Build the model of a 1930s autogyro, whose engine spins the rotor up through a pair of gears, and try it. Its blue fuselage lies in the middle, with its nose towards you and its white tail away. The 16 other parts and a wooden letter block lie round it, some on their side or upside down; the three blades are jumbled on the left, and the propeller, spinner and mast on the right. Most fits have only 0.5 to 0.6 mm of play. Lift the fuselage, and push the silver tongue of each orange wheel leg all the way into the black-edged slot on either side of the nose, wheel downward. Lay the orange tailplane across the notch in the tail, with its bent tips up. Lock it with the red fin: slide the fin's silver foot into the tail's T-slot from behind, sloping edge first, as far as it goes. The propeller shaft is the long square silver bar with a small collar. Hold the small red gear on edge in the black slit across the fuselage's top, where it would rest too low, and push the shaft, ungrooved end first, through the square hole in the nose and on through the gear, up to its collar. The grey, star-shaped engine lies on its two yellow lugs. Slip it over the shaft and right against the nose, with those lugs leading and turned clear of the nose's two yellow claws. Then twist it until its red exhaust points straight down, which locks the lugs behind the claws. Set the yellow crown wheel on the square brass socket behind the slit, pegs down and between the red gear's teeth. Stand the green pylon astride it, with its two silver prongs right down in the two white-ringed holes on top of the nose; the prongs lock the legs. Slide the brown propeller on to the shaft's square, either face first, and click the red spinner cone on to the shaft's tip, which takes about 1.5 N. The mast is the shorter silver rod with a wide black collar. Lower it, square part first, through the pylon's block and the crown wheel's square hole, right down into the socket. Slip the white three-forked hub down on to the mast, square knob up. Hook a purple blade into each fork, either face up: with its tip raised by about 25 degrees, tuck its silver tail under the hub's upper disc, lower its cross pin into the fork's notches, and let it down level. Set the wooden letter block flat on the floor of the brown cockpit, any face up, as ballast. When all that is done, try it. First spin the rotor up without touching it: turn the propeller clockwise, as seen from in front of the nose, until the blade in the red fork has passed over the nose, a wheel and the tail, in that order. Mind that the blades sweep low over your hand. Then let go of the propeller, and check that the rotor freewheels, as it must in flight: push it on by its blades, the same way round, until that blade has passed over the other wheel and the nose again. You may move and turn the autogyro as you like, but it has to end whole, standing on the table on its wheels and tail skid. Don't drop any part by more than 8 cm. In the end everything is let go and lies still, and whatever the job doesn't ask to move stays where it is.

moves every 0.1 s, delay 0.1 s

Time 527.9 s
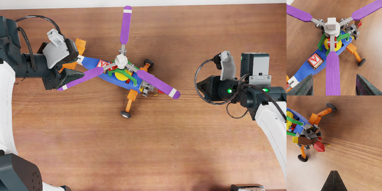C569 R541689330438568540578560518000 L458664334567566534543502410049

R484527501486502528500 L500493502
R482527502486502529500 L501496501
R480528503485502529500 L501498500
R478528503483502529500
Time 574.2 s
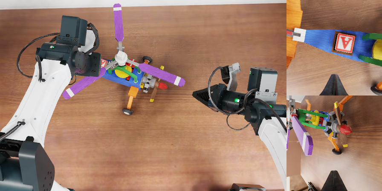C569 R538685322422550538554584500000 L460688343505592540599500488000

L520492467503508500500
L520494471502508500500
L518495477502507500500
L517496481501507500500
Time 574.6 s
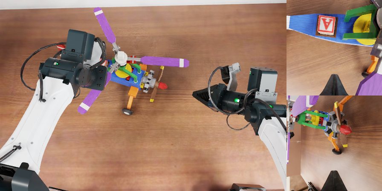C569 R538685322422550538554584500000 L466687335508591540598500480000

L516495483501507500500
L516495484501507500500
L514486485501506500500
L512476486501505500500
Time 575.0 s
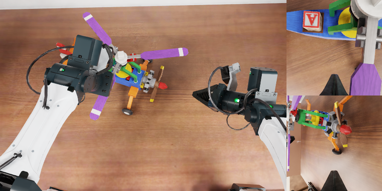C569 R538685322422550538554584500000 L470686331510591540597500475000

L508464491502504500500
L507451499505502499500
L505459502506502498500
L505474500505502499500
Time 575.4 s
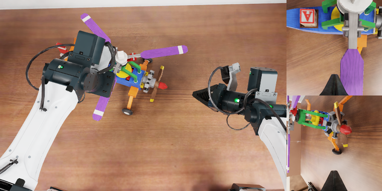C569 R538685322422550538554584500000 L471679329510592538596500473000

L504486497503502499500
L504487497503502499500
L504487497503502499500
L503487497503501500500
